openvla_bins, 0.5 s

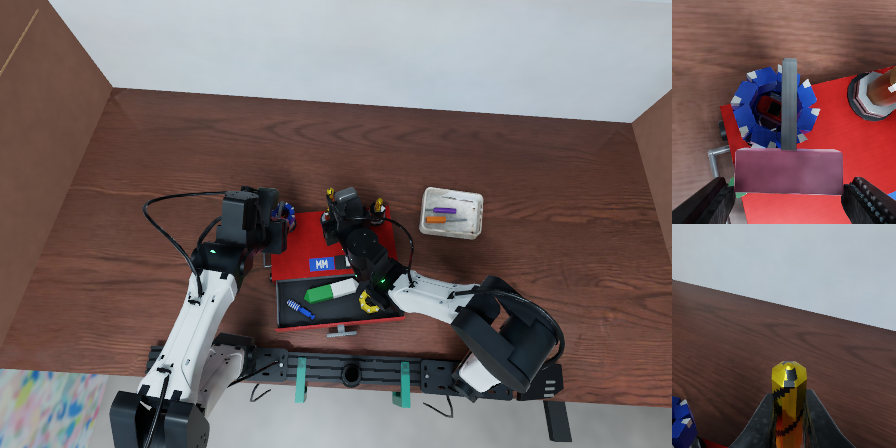R -8 -55 819, -39 -79 48, 92 -35 17, 13. L -136 5 827, 25 -22 94, 97 10 -23, 46. Camera 931, 1 -38 -92

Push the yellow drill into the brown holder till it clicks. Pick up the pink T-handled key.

128 132 136 129 129 129 0 128 128 128 128 128 128 1
